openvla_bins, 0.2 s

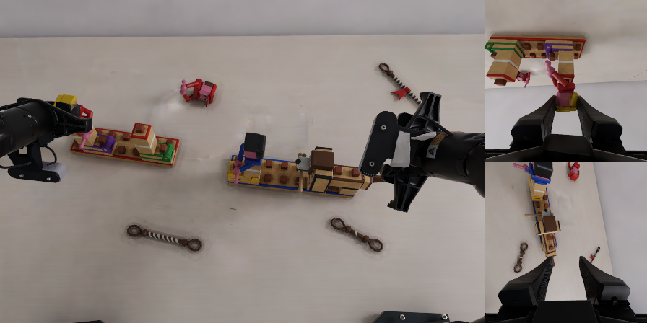R 222 -20 574, -17 -10 98, 26 -96 -5, 47. L -321 -91 659, 9 -34 94, -99 -14 4, 36. Camera 698, 0 -47 -88

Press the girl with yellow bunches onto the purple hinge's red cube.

128 128 128 128 128 128 123 128 130 130 128 128 128 0
